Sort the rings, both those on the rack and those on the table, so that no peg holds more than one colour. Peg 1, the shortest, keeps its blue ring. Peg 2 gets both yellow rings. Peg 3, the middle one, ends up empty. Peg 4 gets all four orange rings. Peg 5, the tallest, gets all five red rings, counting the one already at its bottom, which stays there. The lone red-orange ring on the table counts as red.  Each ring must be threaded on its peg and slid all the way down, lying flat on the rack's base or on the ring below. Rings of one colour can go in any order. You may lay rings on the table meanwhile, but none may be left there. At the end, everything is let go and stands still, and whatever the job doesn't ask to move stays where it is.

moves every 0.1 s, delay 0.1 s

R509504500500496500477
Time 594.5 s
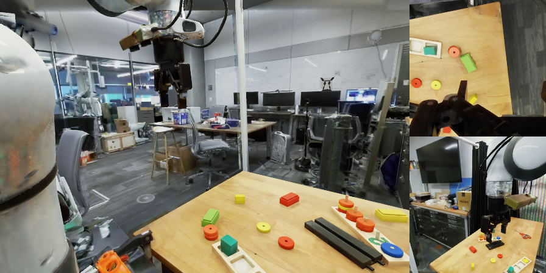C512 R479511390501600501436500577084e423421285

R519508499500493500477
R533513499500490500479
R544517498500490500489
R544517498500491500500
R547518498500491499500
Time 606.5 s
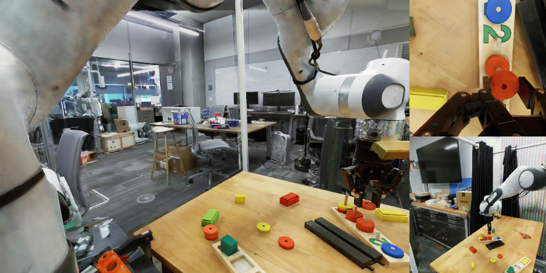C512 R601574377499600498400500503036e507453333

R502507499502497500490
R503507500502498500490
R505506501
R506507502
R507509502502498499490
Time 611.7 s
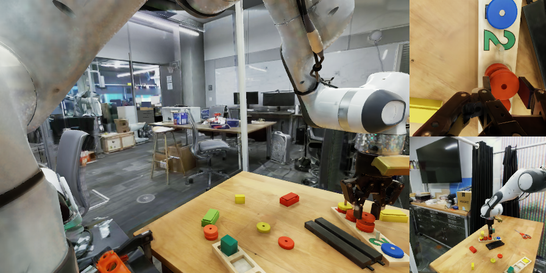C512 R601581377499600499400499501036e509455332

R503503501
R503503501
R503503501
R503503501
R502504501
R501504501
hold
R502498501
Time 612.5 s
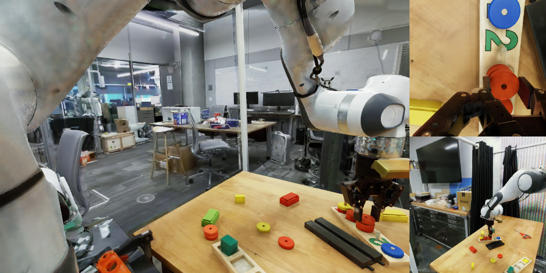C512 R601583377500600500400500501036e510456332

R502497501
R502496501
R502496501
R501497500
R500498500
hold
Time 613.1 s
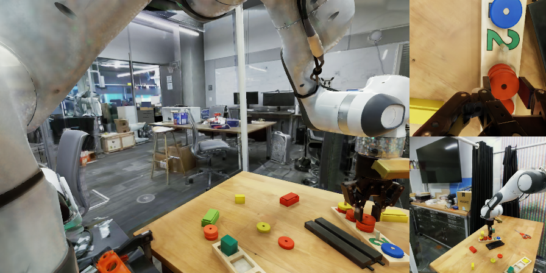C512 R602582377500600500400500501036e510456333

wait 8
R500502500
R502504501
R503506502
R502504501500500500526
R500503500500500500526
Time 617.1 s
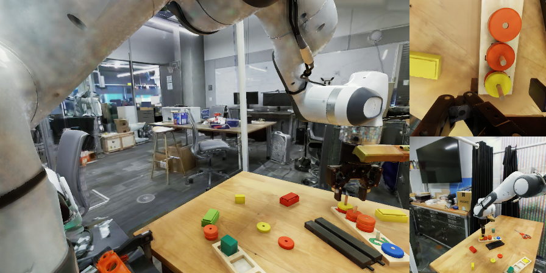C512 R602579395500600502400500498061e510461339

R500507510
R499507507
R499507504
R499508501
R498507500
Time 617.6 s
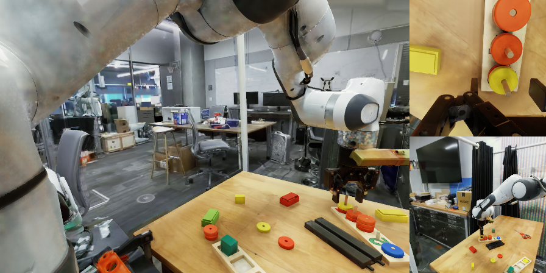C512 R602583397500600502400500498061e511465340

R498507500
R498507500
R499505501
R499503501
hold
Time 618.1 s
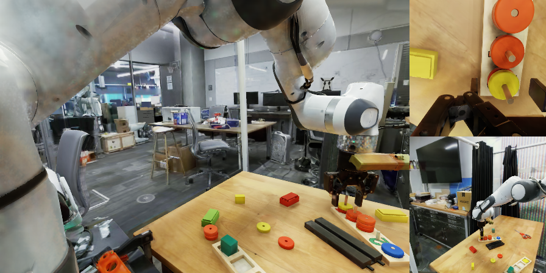C512 R602585397499600501400499498061e511466340

hold
hold
hold
hold
hold
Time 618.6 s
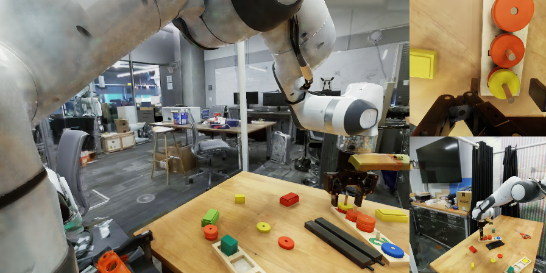C512 R602585397499600501400499500061e511467341

R500499498498500499460
R500499497499499500460
R500499497499499500460
R500499497500499500460
R500499498500500500460
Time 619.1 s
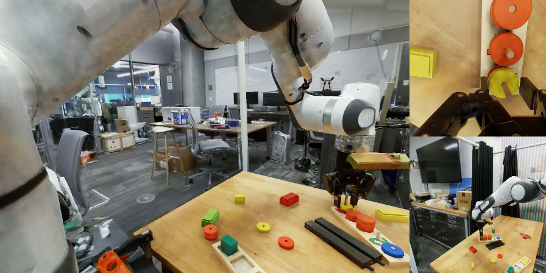C512 R602585398500600500400500500035e511467341

R500500498500500500464
R500500498500500500464
R500500498500500500464
hold
R496488497499499501490
R492477496499499502490
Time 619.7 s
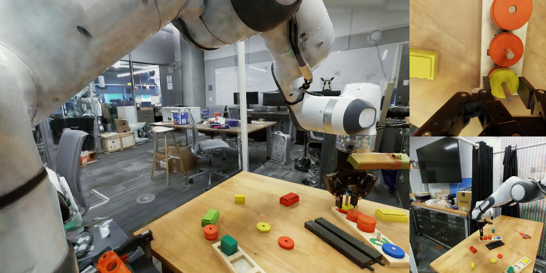C512 R602585397500600500400500500035e511466341

R492464497
R493455497
R493458495
R492465492
R492478480
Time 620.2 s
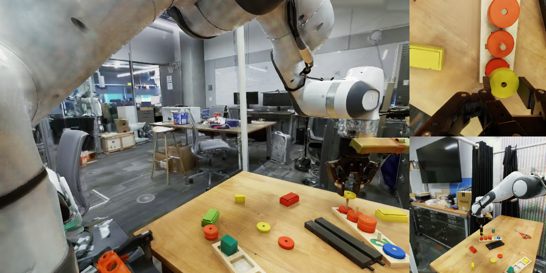C512 R603573397500600499400500500035e509461339

R492488468
R492495456501499501490
R492498450
R492498455
R491498456502498499490
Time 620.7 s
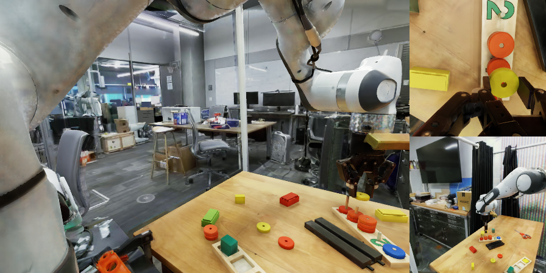C512 R604571382498600498400498501035e508456334

R490498461502498498490
R490498468502498498490
R489501473502498499490
R490502478502498499490
R491502485502498499490
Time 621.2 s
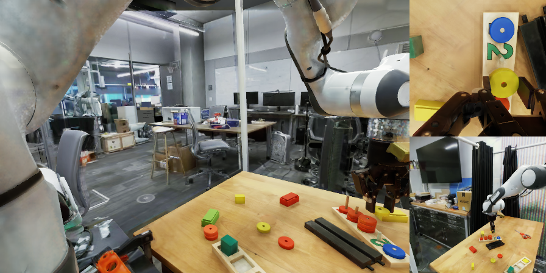C512 R603573369499600497400499501035e508451329

R492505492503498499490
R493506497503498499490
R494507500503498499490
R495505502503498499490
R497505503503498499490
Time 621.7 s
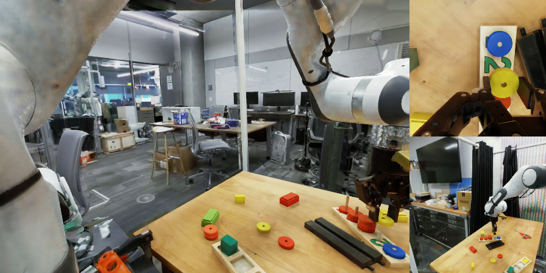C512 R602576366499600497400499501035e508451328

R498507503503499499490
R498507503503499499490
R499509503503499499490
R499509504503499499490
R500507504503499499490
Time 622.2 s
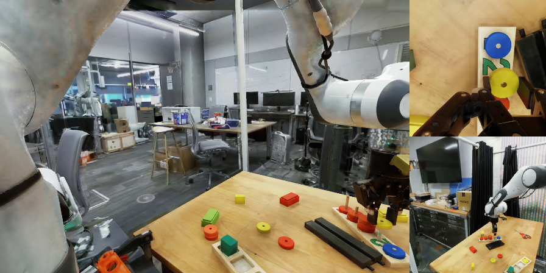C512 R601578366499600497400499501035e508451328

R500505504503499499490
R500503504503499498490
R501502504503499498490
R500502504502499499490
R499502503
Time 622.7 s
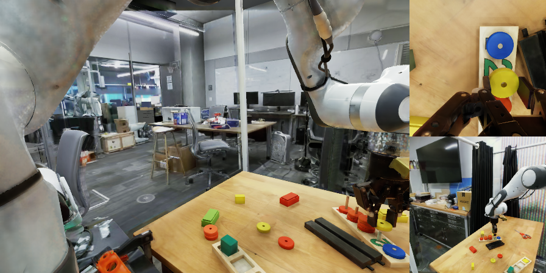C512 R602579366500600498400500501035e508452328

R499501503
R499500503
R499500502
hold
hold
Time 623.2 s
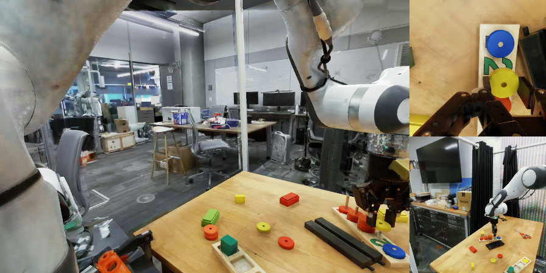C512 R602579367500600499400500500035e509452328

R500502500
R500505500
R501508499
R501510500
R501508500
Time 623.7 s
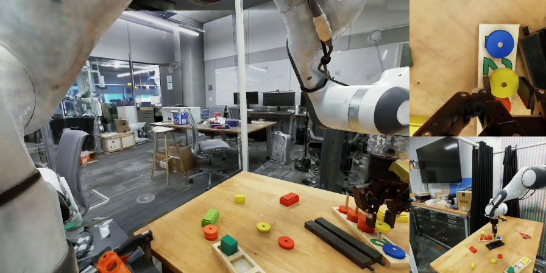C512 R601580366500600499400500500035e509452328

R501506500
R502503501
R502501501
R502501501
R502501501
hold
R502501501
R502501501
hold
R502500501
R502500501
hold
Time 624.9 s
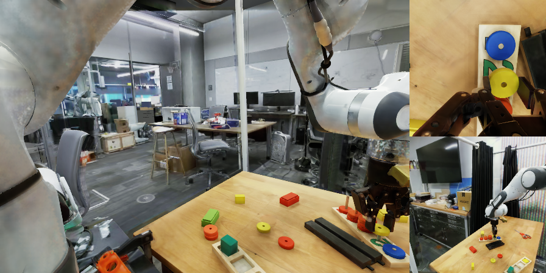C512 R601582366500600499400500500035e509453328

hold
hold
hold
hold
R499499499
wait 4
R499502499
R499504499
R499504499
R499504499
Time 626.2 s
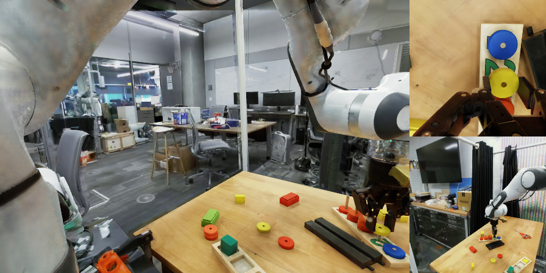C512 R602582367500600499400500500035e510454328

R500502499
R500502499
R500502499
R500502499
R500502499
R500502499
R500502499
R500502499
R500502499
R500502499
R500502499
R500502499
R500502499
R500502499
hold
R502496502
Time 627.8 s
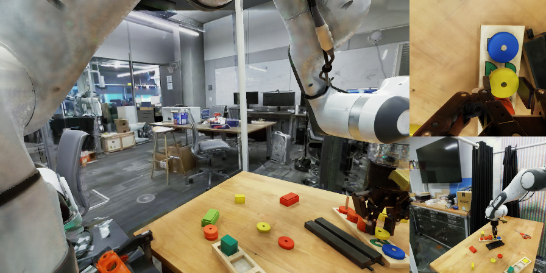C512 R601584366499600499400499500035e510454328

R502494502
R502494502
R500495502
R499496501
R498497501
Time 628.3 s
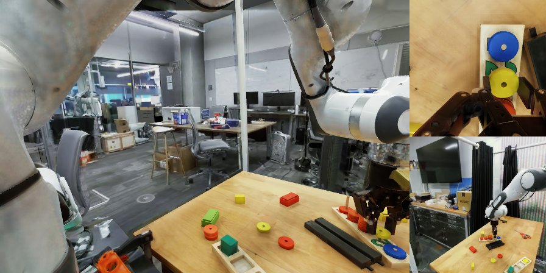C512 R602584366499600499400499500035e510454328

R498497501
R498498501
R500504502501500499490
R501509502
R502512502
R501516501
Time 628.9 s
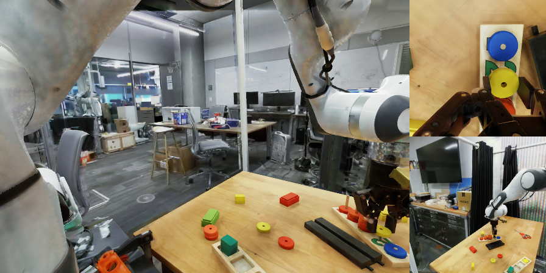C512 R603583367501600500400501500035e510455328

R500518501
R500517501
R500515501
R500513501
R498509500500500500514
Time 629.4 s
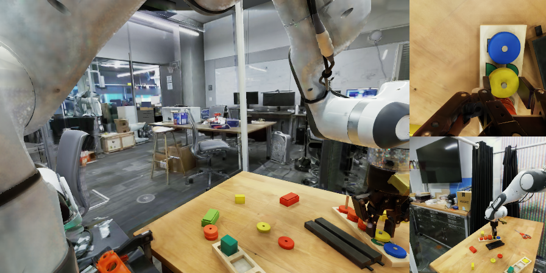C512 R602586367501600500400501500035e511456328

R496505500500500501508
R496504499500500501508
R496504499
R496504499
R496504499
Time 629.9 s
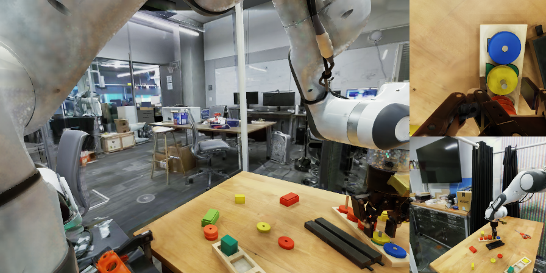C512 R602587367500600500400500500043e511456329

R496504499
R496504499
R497503499
R499502499
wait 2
R498492499
R496482499499500501500
R497475504
